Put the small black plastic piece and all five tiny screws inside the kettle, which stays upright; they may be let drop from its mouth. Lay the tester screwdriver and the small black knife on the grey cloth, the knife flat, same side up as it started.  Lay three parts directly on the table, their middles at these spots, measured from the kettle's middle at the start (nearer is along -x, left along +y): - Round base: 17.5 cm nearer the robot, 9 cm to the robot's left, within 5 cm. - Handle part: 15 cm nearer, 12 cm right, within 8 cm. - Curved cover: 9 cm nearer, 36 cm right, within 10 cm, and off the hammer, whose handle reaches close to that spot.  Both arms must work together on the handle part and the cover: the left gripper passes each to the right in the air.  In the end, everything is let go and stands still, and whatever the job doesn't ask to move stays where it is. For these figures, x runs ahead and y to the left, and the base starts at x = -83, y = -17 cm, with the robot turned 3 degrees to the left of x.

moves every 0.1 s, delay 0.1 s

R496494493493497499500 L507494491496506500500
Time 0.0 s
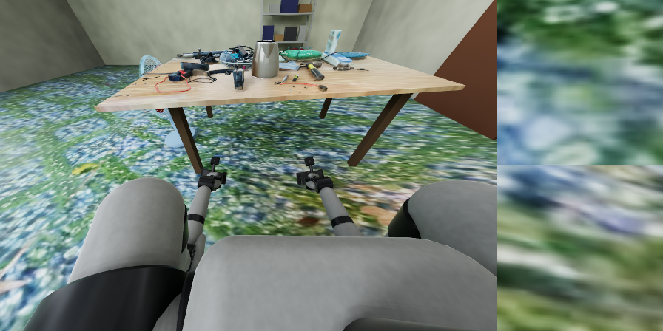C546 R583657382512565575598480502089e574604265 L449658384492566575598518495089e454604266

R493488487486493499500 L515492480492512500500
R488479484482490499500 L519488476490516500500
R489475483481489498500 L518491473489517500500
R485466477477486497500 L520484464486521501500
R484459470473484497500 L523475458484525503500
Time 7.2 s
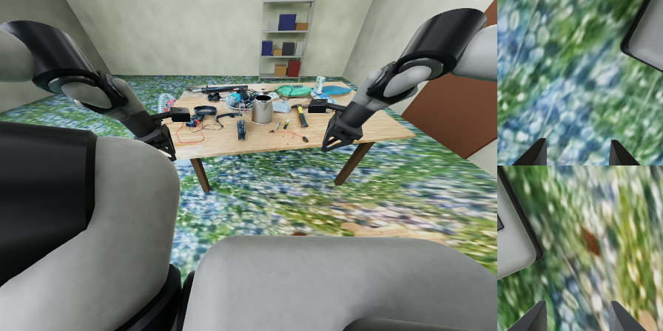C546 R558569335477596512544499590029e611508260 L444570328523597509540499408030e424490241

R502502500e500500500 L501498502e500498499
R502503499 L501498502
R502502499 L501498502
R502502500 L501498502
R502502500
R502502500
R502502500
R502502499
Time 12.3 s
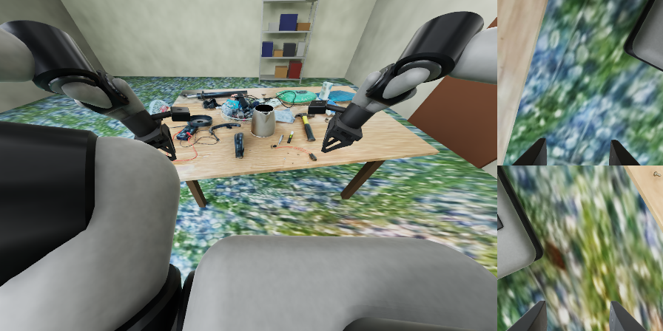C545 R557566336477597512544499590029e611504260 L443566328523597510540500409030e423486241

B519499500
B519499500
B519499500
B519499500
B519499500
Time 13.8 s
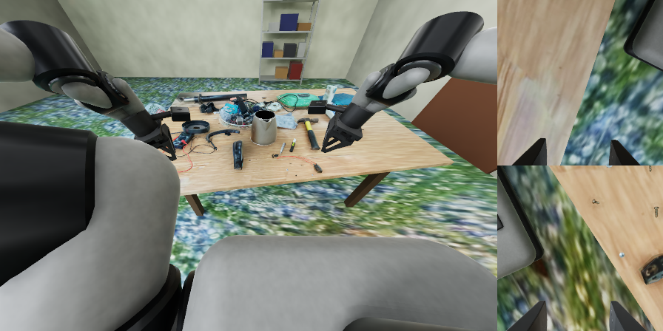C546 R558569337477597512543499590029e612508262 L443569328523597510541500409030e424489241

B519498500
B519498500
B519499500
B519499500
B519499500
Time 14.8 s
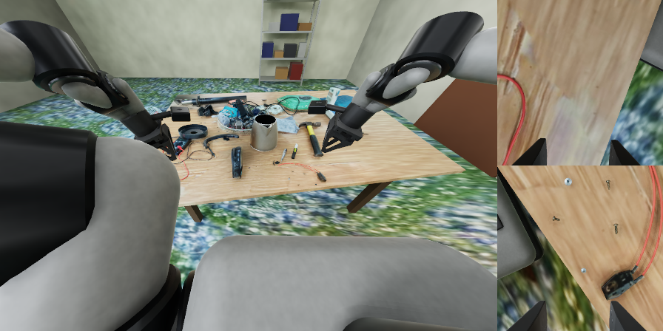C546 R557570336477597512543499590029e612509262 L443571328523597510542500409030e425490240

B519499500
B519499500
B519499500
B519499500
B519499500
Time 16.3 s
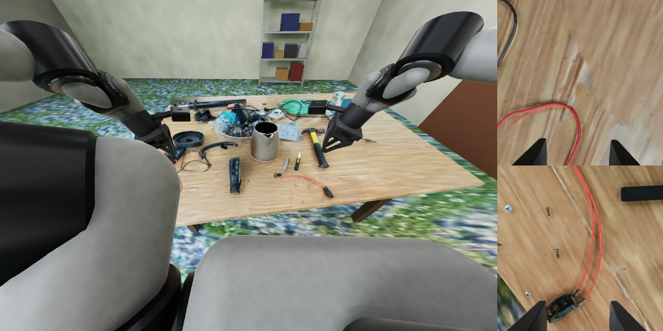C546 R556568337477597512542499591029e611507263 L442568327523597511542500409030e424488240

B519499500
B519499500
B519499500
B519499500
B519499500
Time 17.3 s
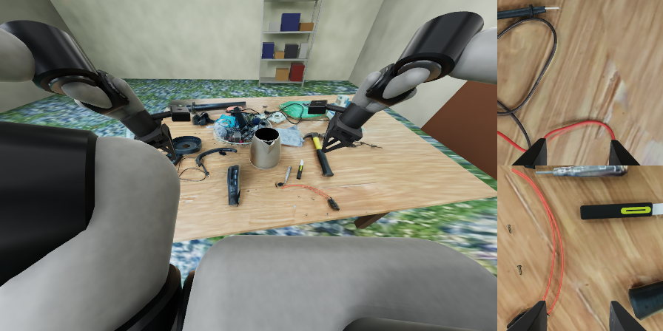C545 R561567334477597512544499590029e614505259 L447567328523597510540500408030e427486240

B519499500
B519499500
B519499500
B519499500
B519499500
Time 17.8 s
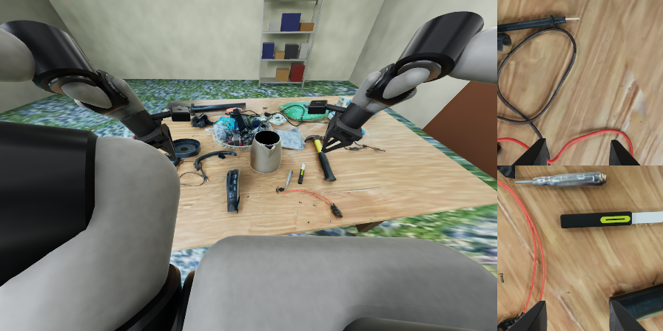C545 R558570336477597512544499590029e612508261 L444570328523597510541500409030e424490240

B519499499
B519498500
B519498500
B519498500
B519499500
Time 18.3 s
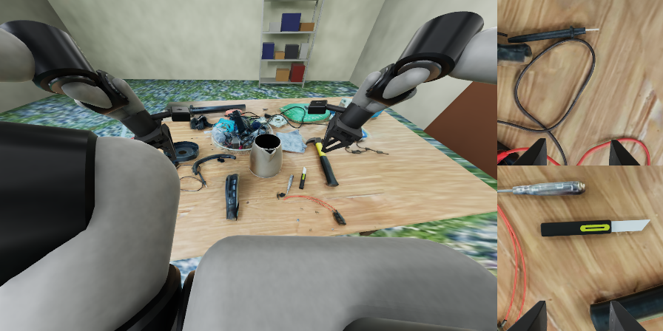C545 R556569335477597512543499590029e610508260 L442569328523597510541500409030e422489240

B514499500
B509499500
hold
hold
hold
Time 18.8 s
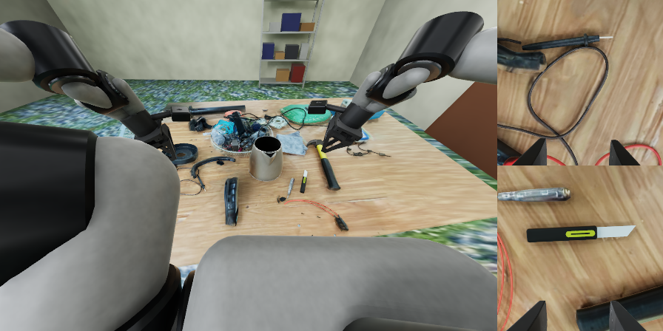C545 R561570333477597512544499590029e614509258 L447570326523597510541500409030e427490238

hold
R500502500500498501500
R500506501500496501500
R499510501500494501500
R498511499499493502500
R498511499499491502500
R499512500500491502500
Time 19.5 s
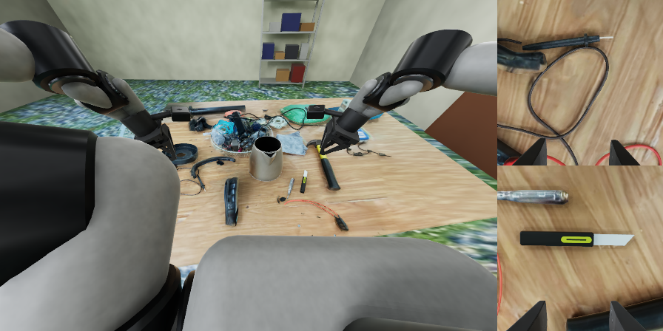C545 R560574334475596511536499593029e615510258 L447570326523597510541500409030e427490238

R499513500500490502500
R499513500499488502500
R499513499499486502500e500500499
R500514500499485503500e500500499
R500513501500481503500
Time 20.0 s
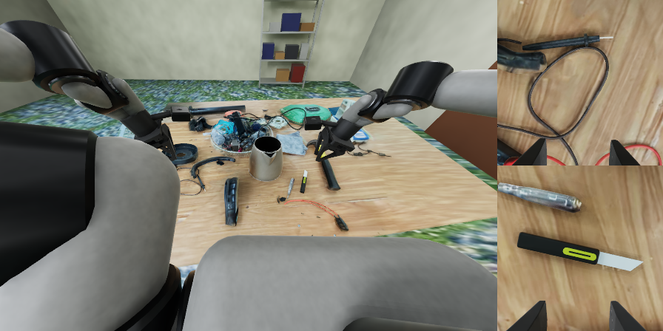C545 R559581334470595506518499598029e616512257 L447570326523597510541500409030e427490238

R499510504501477504500
R499515500498474504500
R500515501498472504500
R497512501498469505500
R497512501498468505500
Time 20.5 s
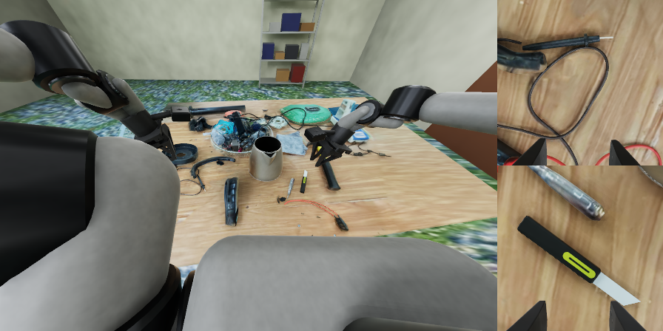C545 R559588335464593490471499596029e616518261 L447570326523597510541500409030e427490238

R498513501497467505500
R497513500496466504500
R497514499496468504500
R496513499496469504500
R497513499496474503500
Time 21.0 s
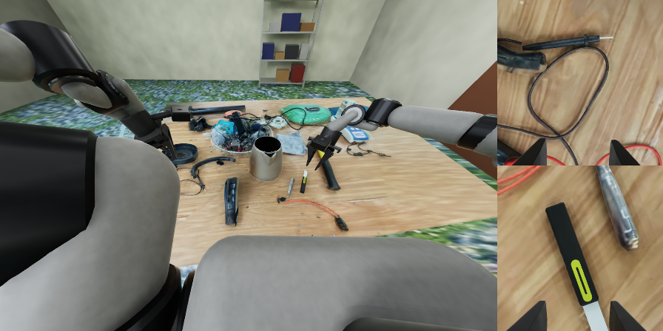C545 R559595335470589465424499565029e614530274 L447570326523597510541500409030e427490238

R496513499497478502500
R495513497498485501500e480491519
R496509498500491500500
R495498503502496501500
R497497503
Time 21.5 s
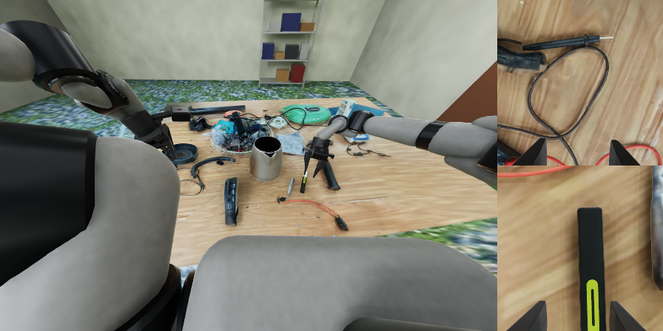C545 R558603333479586453409501542029e607535284 L447570326523597510541500409030e427490238

R498496503
R499496502
R499496502
R499496502
R499496502
R500496502
R500496502
R499496502
R499496502
R500496502
R500497502
R500496502
R499496502
R499496502
R500496502
R500497502
R499496502
R500496502
R500496502
R500496502
R499496502
R499496502
R500497502
R500497502
R499497502
R500497502
R500497502
R499500501
R498503500501499500500
R497506499
R496506498501498501500e492490505
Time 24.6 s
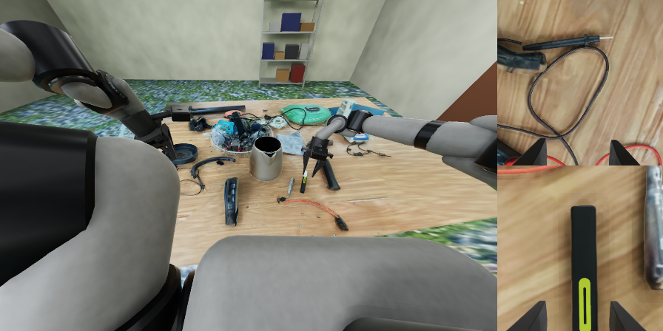C545 R558604334480587454409500541029e606535284 L447570326523597510541500409030e427490238

R497508497e490488506
R498505499
R496500503
R497504500
R498506498500499500500e492493505
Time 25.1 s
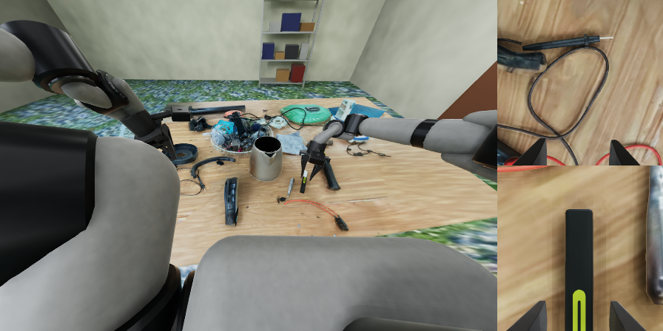C545 R557607333479587455408499540029e604532286 L447570326523597510541500409030e427490238

R498507498e491491505
R498505499
R496501502
R497502499
R498503499
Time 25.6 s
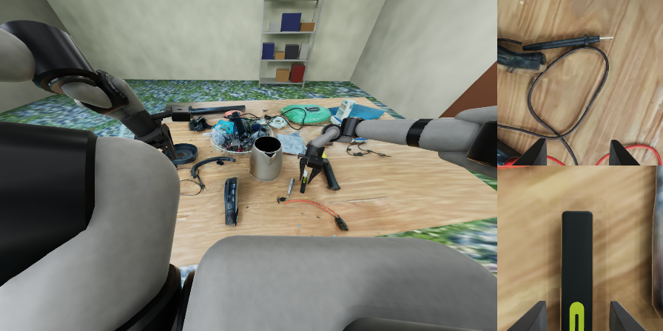C545 R556611332480587454408499539029e602531287 L447570326523597510541500409030e427490238

R499504499e493494504
R499504499e492493504
R499502500
R499502500
R500503499
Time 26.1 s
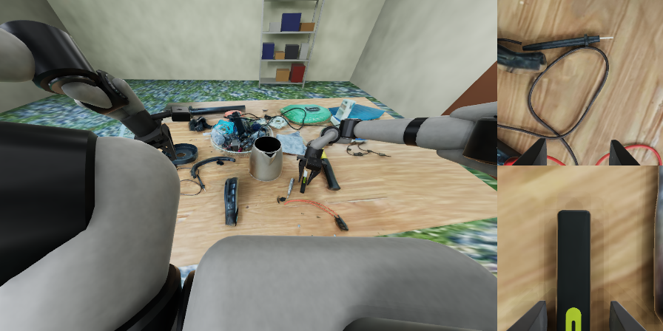C545 R555612332479587455408499539029e600530288 L447570326523597510541500409030e427490238

R500500500
R500500500
hold
hold
R500501499500500500470
R500501499500500500470
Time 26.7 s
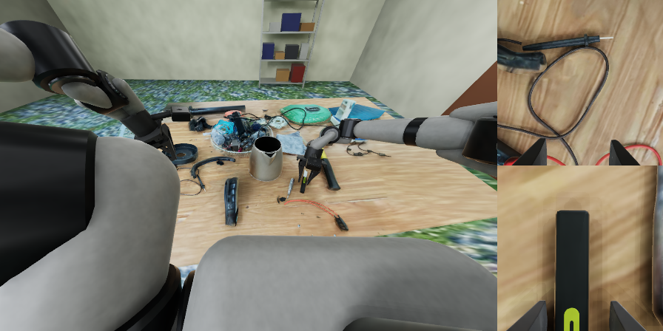C545 R555612332479587455408498539029e600530288 L447570326523597510541500409030e427490238

R499500500500500500484
R500500499499500500485
R500500499499500500485
R501500499500500500485
hold
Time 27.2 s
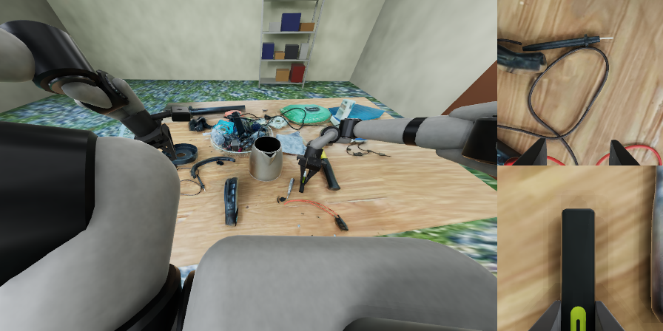C545 R555612332479587455408498539015e600530288 L447570326523597510541500409030e427490238

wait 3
R501492501499502500490
R501484503499504500490
R505479515500514499490
R509476528501524498490
R511476537500532499490
R510477541500536500490
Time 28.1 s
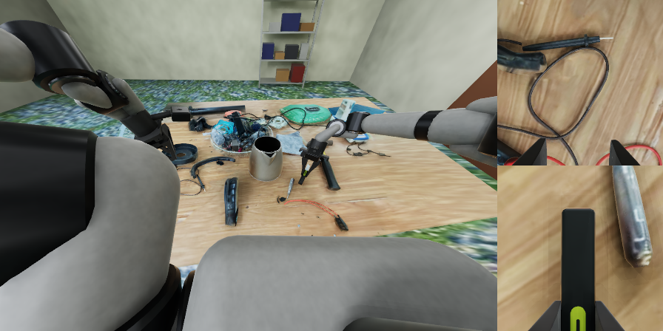C545 R556606338470586460420499559015e601526286 L447570326523597510541500409030e427490238

R511480543501537499490
R509480544501537500490
R505483543501538500490
R503487542501538500490
R498490540500537500490
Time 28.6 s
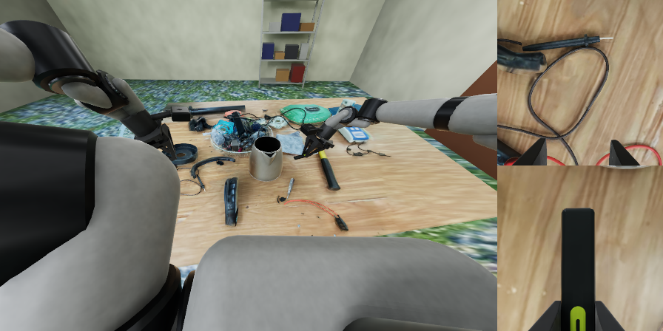C545 R561599360451587488475500597015e601522285 L447570326523597510541500409030e427490238

R492493538500536500490
R484498537500535500490
R479500537500535500490
R478502535500533501490
R476502534500531502490
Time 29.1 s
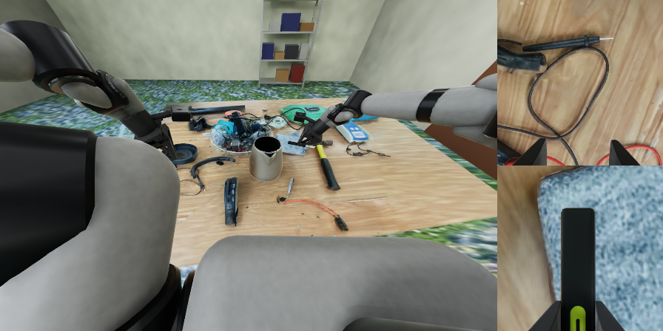C545 R558599380455587521540499592015e596521289 L447570326523597510541500409030e427490238

R481508526499527501490
R482511521498523501490e483521518
R484509518499519501490e484520516
R486510515499517502490
R490515509498513501490
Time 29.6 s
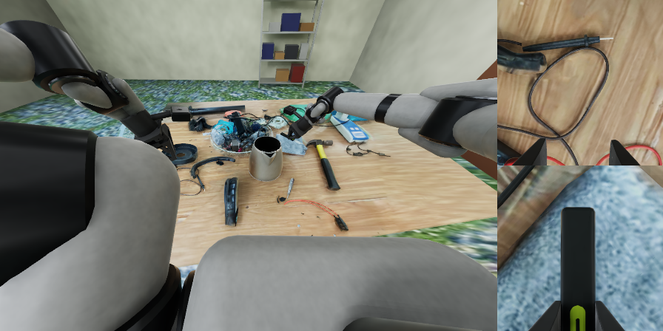C545 R552602394468586539576498565015e588529297 L447570326523597510541500409030e427490238

R491514508498510502490
R493511503499505502490
R495509500
R498505499
R497501500
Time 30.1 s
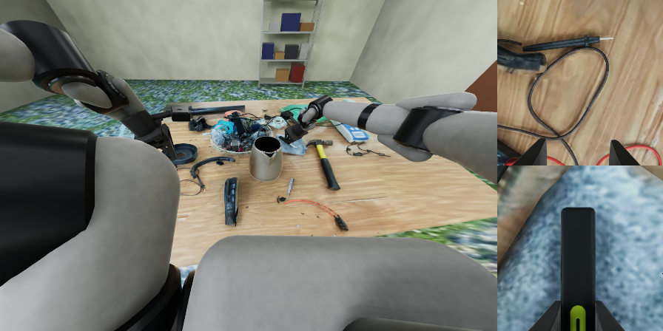C545 R550608396473587541583500556015e583534301 L446570326523597510541500409030e427490238

R496499500
R497499500
R497499500
R497499500
R497499500
R497499500
R497499500
R498499500
R498499500
hold
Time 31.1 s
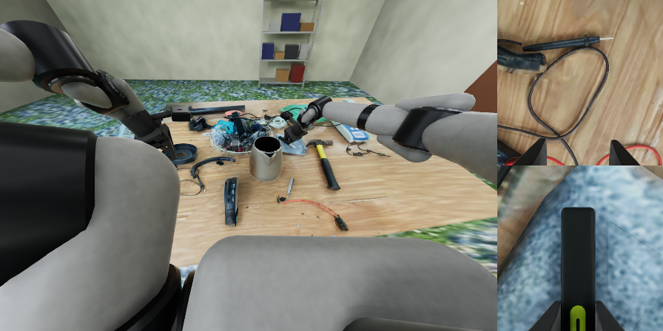C545 R550608396472587541583500556015e583534301 L446570326523597510541500409030e427490238

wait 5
R500499500500500500517
R500498500500500500517
R500499500500500500515
hold
R501498500
R501497500
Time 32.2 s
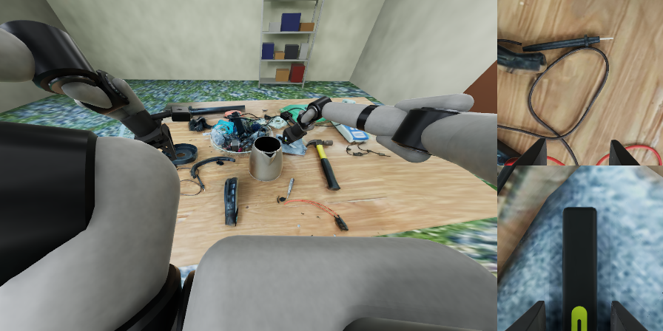C545 R549609396472587541583500556030e583534301 L446570326523597510541500409030e427490238

R501497500
R503490498
R505482496
R506481490500495499500
R509484487500491498500
R507490482499486499500
R506491481500484499500
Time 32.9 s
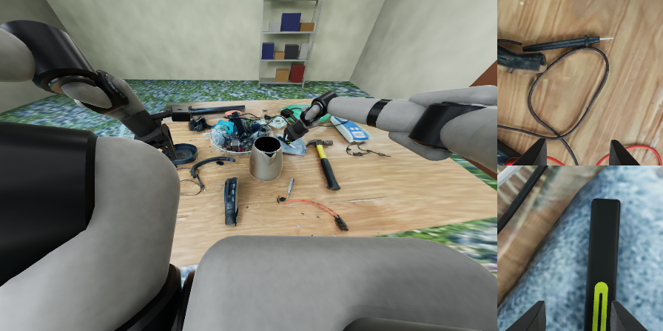C545 R548604392467586538577502563030e587531298 L447570326523597510541500409030e427490238

R504490478501480499500
R504490475501477499500
R505490468500472499500
R505490464500468499500
R505491461501466498500
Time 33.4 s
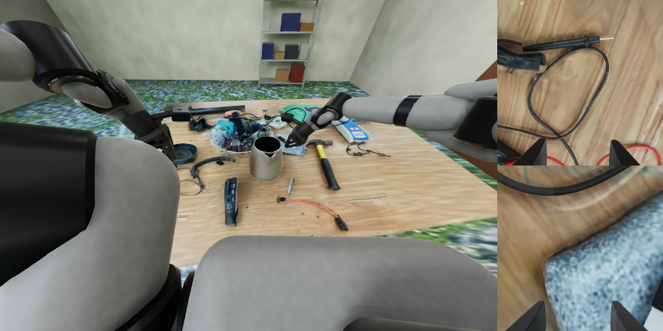C545 R547602378453586521543501590030e595525291 L447570326523597510541500409030e427490238

R504492459501464498500
R503493457500463499500e516496485
R504494457500463499500e514499488
R504496457499464499500
R504499455499463498500
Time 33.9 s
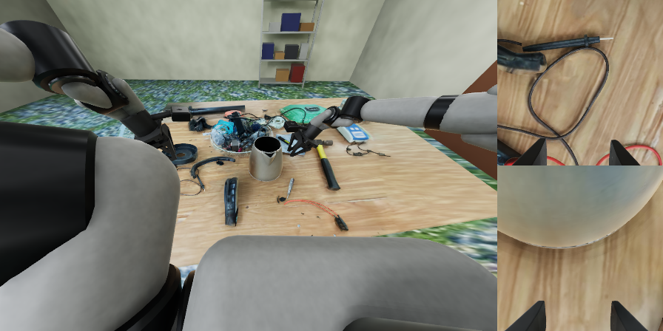C545 R545598358450586491478498598030e602522284 L447570326523597510541500409030e427490238

R503501455499463498500
R503502455499463498500
R503504459499468498500
R502505464499472498500
R502509475499482498500
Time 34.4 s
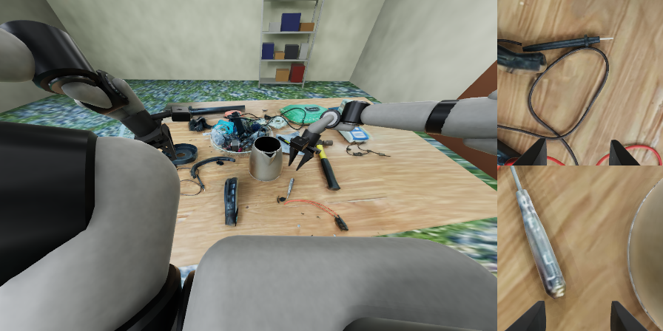C545 R544598339463587466428497570030e603523283 L447570326523597510541500409030e427490238

R502513484499491498500
R501509491499496499500
R501503495
R501500498
R502500499
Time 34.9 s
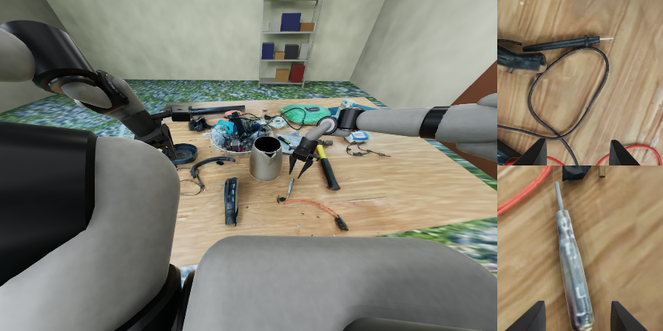C545 R544602332471587459418499557030e603525284 L447570326523597510541500409030e427490238

R502499499
R502500499
R502499499
R502499499
R502500499
R502500499
R502499499
R502499499
R502499499
R502500499
R502500499
R502499499
R502499499
R502499499
R502499499
hold
hold
R502500499
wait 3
R499504496
R497510493500498499500
R495515491
R494519491500499500500
R495517492
R496513496
